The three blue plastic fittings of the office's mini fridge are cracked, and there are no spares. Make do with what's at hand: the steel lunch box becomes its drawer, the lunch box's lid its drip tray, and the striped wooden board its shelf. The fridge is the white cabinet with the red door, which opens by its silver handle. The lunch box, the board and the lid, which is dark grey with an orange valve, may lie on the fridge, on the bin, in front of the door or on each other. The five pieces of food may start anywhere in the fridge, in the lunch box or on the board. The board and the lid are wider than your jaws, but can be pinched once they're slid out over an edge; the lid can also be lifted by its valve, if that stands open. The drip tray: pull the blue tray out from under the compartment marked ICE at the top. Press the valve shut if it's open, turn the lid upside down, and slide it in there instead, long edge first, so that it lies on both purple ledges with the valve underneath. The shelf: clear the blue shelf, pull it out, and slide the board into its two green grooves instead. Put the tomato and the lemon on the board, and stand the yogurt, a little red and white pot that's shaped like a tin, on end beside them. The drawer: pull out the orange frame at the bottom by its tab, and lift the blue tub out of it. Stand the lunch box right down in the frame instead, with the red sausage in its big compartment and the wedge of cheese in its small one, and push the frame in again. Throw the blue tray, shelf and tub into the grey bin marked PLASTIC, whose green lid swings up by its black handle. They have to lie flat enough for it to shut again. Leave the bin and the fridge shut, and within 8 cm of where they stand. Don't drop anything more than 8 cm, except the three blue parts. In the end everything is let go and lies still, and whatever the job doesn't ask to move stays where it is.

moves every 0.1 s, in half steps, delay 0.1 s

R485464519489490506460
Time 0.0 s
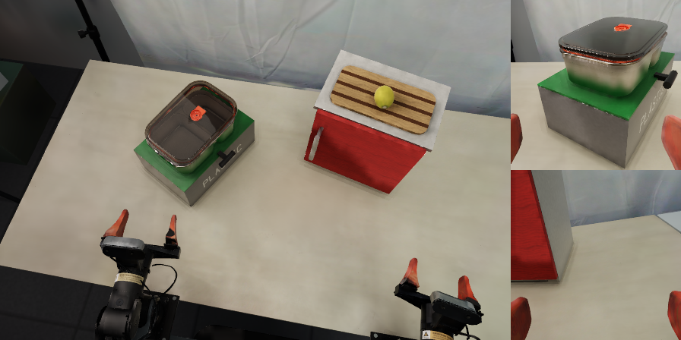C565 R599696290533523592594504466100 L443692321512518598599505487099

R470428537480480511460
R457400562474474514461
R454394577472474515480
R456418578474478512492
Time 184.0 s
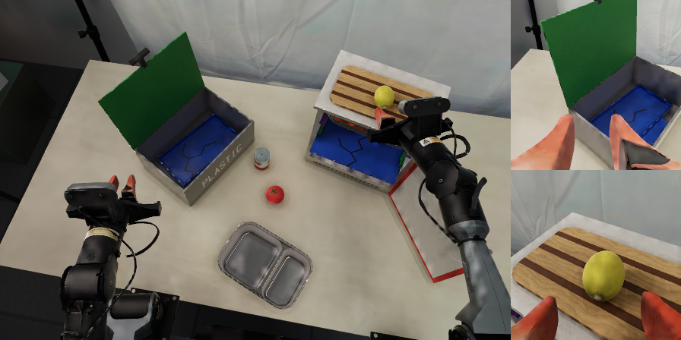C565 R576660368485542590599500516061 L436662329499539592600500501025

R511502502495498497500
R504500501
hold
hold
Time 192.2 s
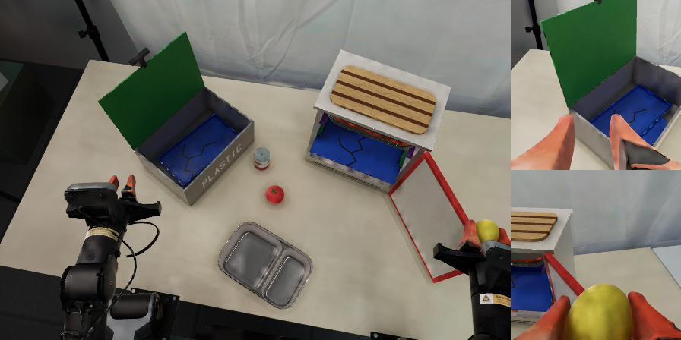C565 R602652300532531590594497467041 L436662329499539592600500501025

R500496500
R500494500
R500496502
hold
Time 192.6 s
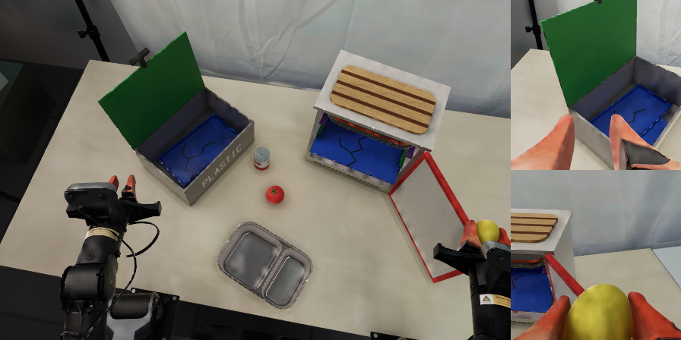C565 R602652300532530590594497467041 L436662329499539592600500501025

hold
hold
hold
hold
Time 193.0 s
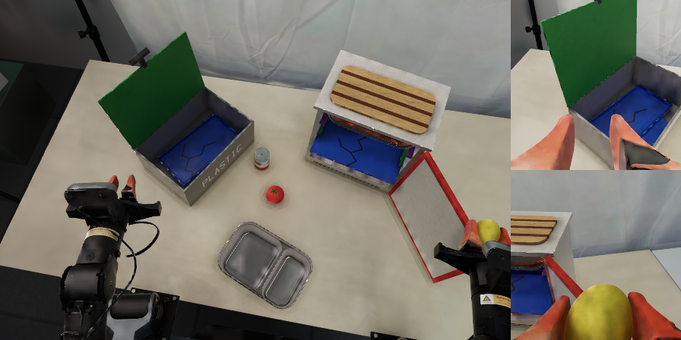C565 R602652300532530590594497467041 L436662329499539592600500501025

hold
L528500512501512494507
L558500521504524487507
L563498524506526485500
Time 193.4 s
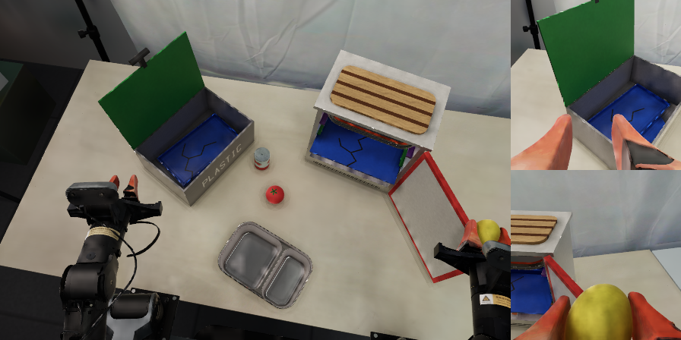C565 R602652300532530590594497467041 L440663330504539592600498496031

L571496525507528481500
L577498526504530477500
L570500521503526479500
L572498521504524477500
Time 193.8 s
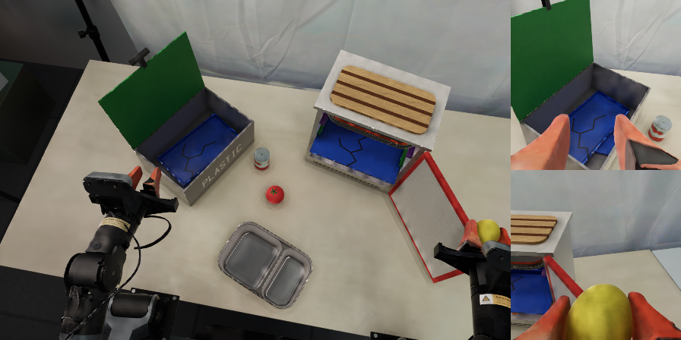C565 R602652300532530590594497467041 L452661334523535591597488480031

L578498520504524473500
L568500517504520475500
L568506521499516470500
L573512524497514468500
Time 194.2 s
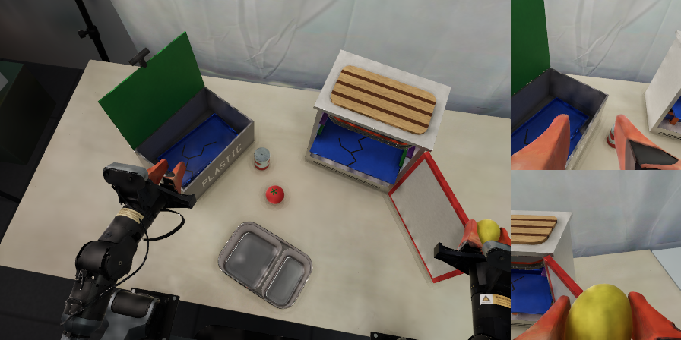C565 R602652300532530590594497467041 L464661337539529588591475468031

L562512522495510470500
L560524521491504471500
L562534522487500470500
L564542522485498468500
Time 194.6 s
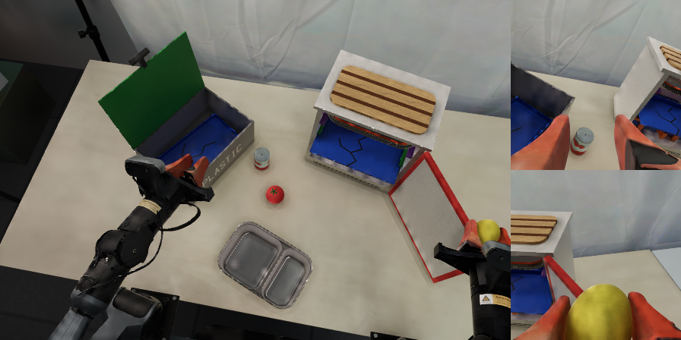C565 R602652300532530590594497467041 L475664341548526584584459464031

L564544522485494470500
L566544522483492470500
L567544523483490470500
L541532518489490482500
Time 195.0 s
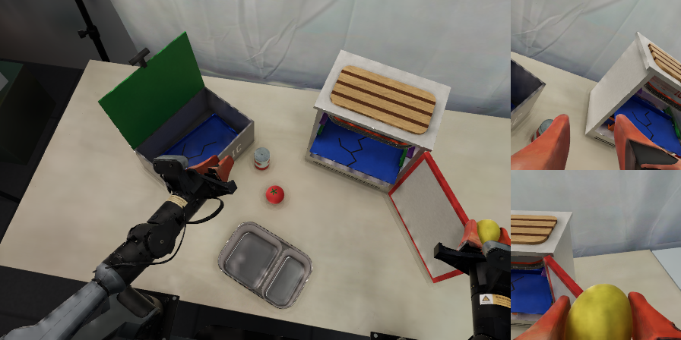C565 R602652300532530590594497467041 L488673345551527582576442471031

L544526523491488481500
L552522530492488479500
L563526536492486473500
L545516529494488477500
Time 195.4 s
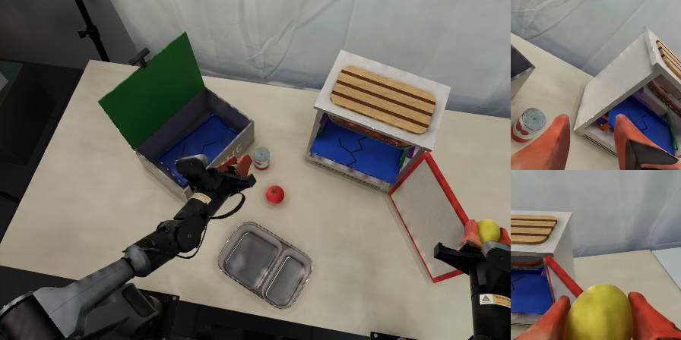C565 R602652300532530590594497467041 L497679349549527583571433480031

L551510528498492478500
L560506533500494476500
L573508537499496470500
L555502527500496476500
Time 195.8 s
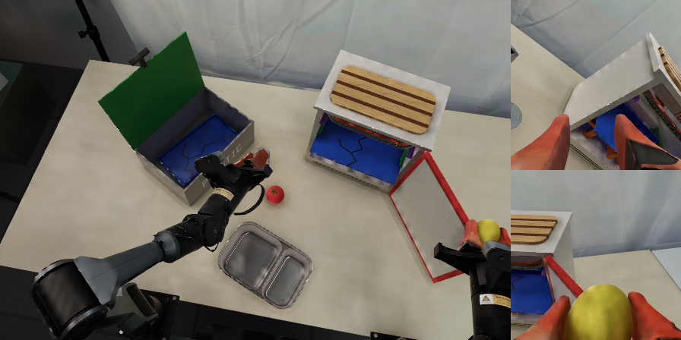C565 R602652300532530590594497467041 L506683355548524584563424485031

L556504521500500476500
L564510518502502473500
L578514520501504469500
L559508513502504477500
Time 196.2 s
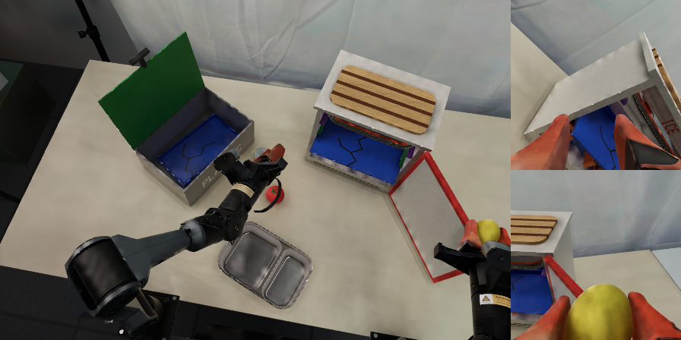C565 R602652300532530590594497467041 L517686358551518584551415488031

L558510509500506476500
L564516506500508474500
L576522504497510468500
L581528497494514466500
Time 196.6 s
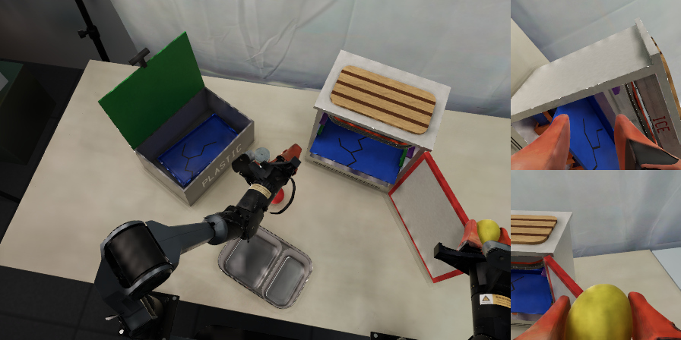C565 R602652300532530590594497467041 L527691360556513582539408488031

L580528491494514466500
L573528488495514468500
L570530482493516469500
L566532481493516471500
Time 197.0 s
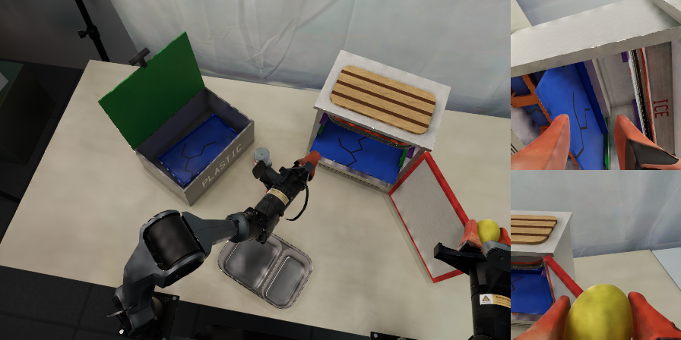C565 R602652300532530590594497467041 L540699359563507577522403492031

L562528480493516473500
L542516485497512480500
L534510484497512482500
L528508485497510484500
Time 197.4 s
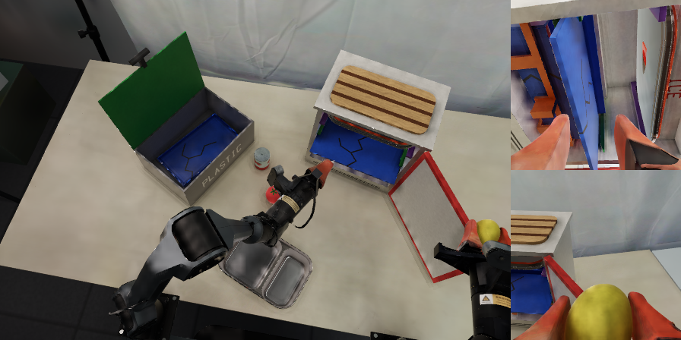C565 R602652300532530590594497467041 L548705356569504573510401495031

L528508483498510486500
L524506486498508488500
L520502487498508490500
L516500489499506492500
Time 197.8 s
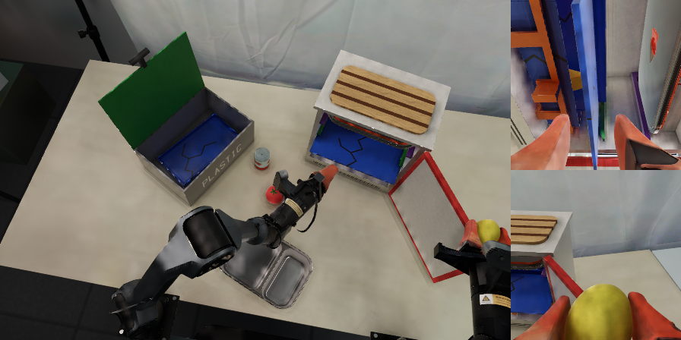C565 R602652300532530590594497467041 L551708354572502570504400499031

L516500489499506492500
L515500491501506492500
L515500491501506492500
L511496492501504494500
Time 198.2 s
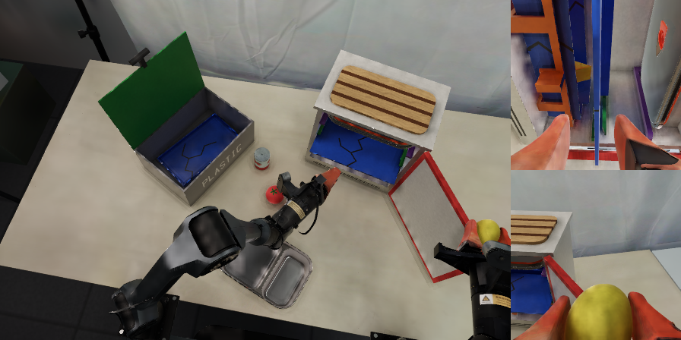C565 R602652300532530590594497467041 L554710353573501568500400501031

L509492492
L505490495
L504488497
L502488500
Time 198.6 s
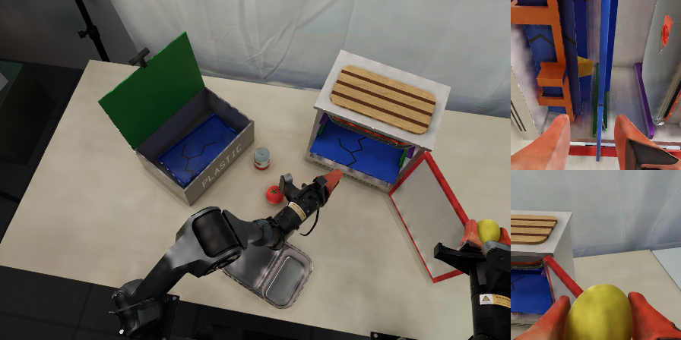C565 R602652300532530590594497467041 L554711353574500567500400501031

L502488500
L502490498
L502492498
L500494498
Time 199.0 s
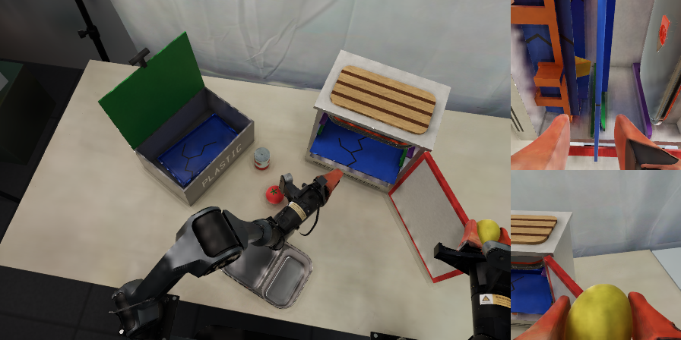C565 R602652300532530590594497467041 L555710353574499567499400500031

L500496500
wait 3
L519496515
L533494527
L542498534
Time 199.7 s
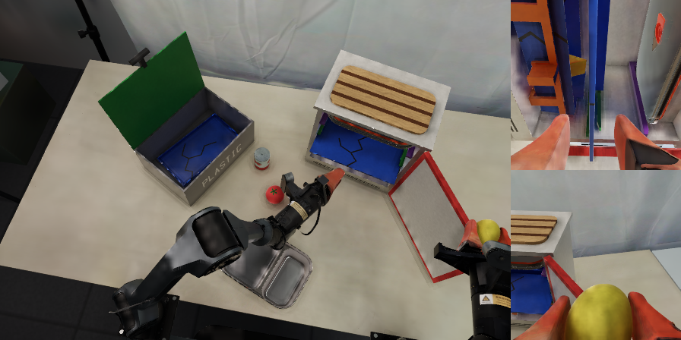C565 R602652300532530590594497467041 L558707354574496567496400499031

L528512524
L520520523
L516520522
L518518523499500504500
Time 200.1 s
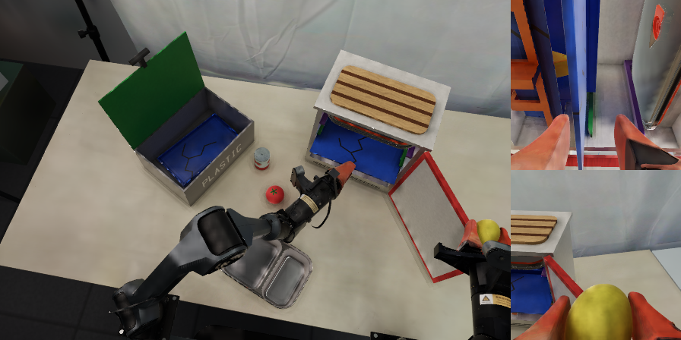C565 R602652300532530590594497467041 L563706357575496566496400499031

L516516522
L513518518
L511518516
L511518516
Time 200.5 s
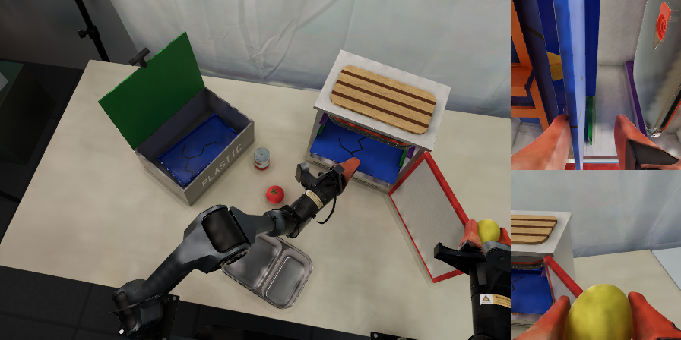C565 R602652300532530590594497467041 L566706359575496566496400498031

L511516518
L507516515
L502518512
L497518509
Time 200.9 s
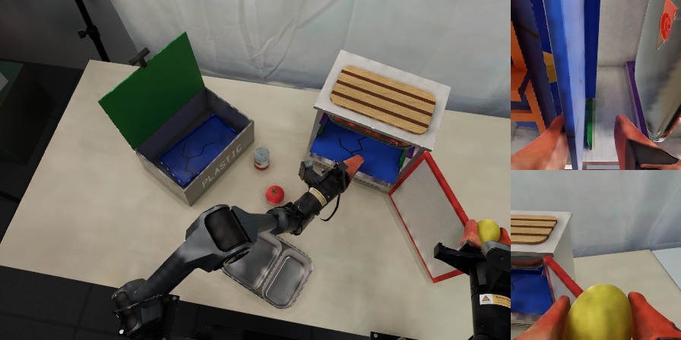C565 R602652300532530590594497467041 L568706361575496566496400498031

L497518507
L497518507
L497518507
L497514507
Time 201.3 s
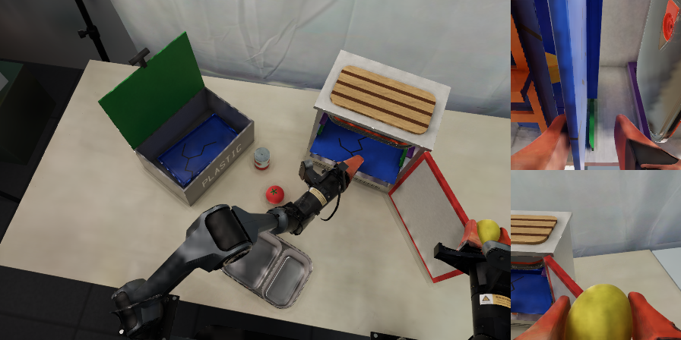C565 R602652300532530590594497467041 L567707361575497566497400499031

L497508505
hold
hold
hold
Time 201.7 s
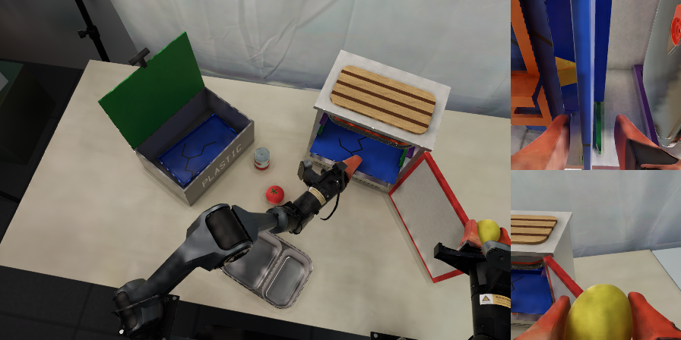C565 R602652300532530590594497467041 L567708362575498566498400499031

hold
L500500500500500500468
L500500500500500500468
L500500500500500500482
hold
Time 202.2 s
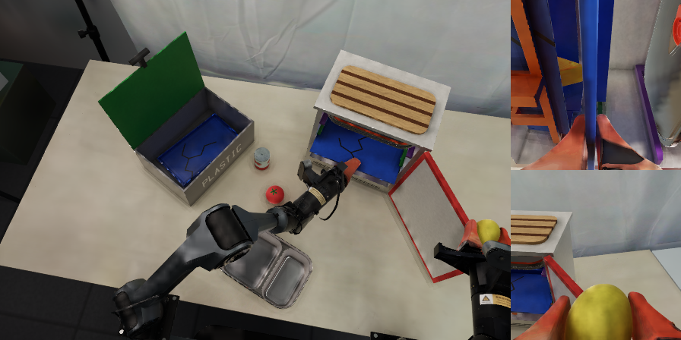C565 R602652300532530590594497467041 L567709362575499566499400500005

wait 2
L489498471
L477498445
L472498442
L469500434
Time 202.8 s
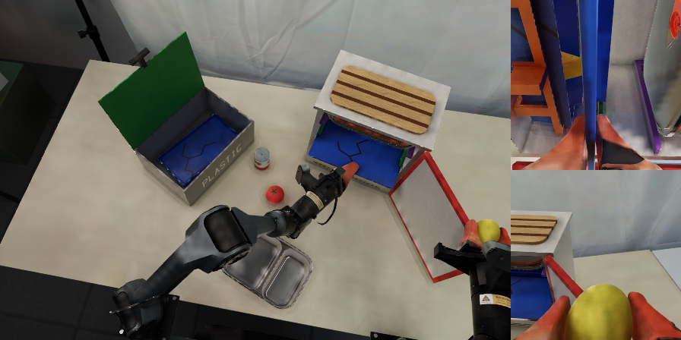C565 R602652300532530590594497467041 L564709356575498566499400499005

L466500429
L469498436
L463494437500496498496
L453488437498494498496
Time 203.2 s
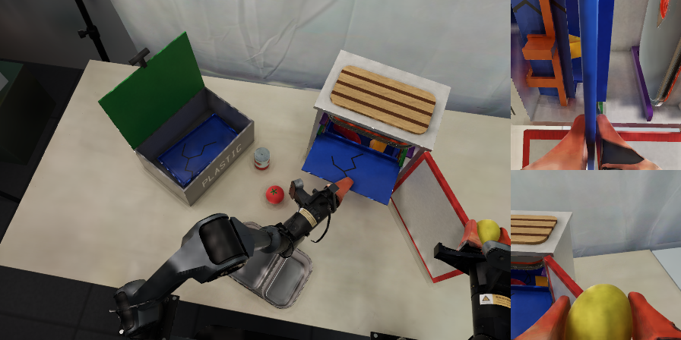C565 R602652300532530590594497467041 L560709346575498566499400499005

L457488448500494498496
L432466481497482496496
L406432509499470492496
L396418521500466490496
